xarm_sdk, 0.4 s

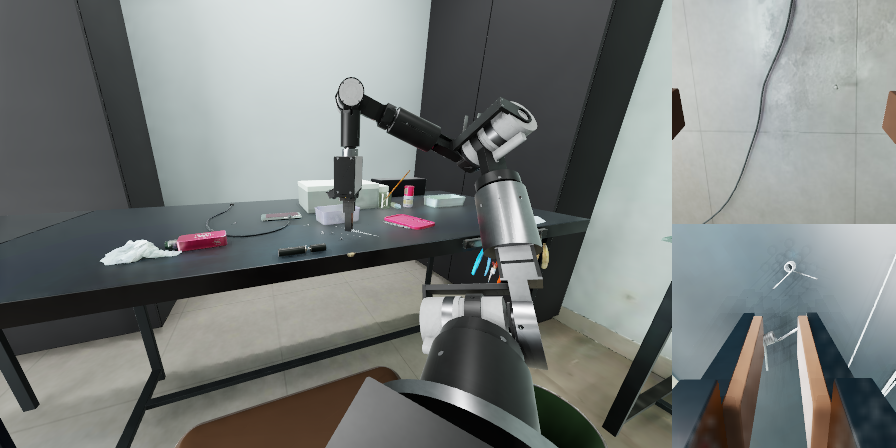R 372 -503 43, -1 0 -100, 37 -93 0, 12. L 492 470 -85, 28 4 -96, -64 -74 -21, 74. Base. Head -56 17. Camera 96 -35 208, 53 -79 -29, -83 -56 0
right.set_servo_cartesian([372.4, -503.4, 42.7, -179.9, 0.3, 21.4])
right.set_gripper_position(139)
left.set_servo_cartesian([492.4, 470.4, -85.4, -167.4, -10.6, -43.2])
left.set_gripper_position(850)
base.move(0.0, 0.0, 0.0)
head.move(-56.1, 17.2)

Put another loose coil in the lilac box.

right.set_servo_cartesian([383.1, -512.7, 69.5, -179.8, 0.1, 21.3])
right.set_gripper_position(0)
left.set_servo_cartesian([492.4, 470.4, -85.5, -167.4, -10.6, -43.2])
head.move(-56.0, 17.2)
